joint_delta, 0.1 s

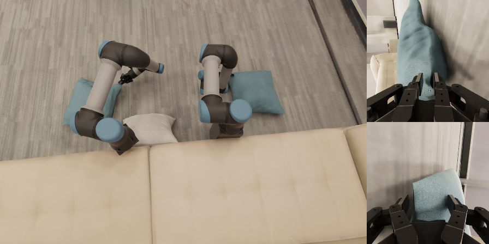R joints -272 10 84 -211 -153 -30, 496 -517 72, 1 -91 -41, 2 -41 91, 61. L joints -145 -5 68 -92 -48 -68, 568 401 105, -32 88 -36, 9 -35 -93, 17. Camera -294 10 1534, 30 -5 -95, -15 -99 0

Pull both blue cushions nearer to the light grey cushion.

R503493498514502514470 L500500500500500500483
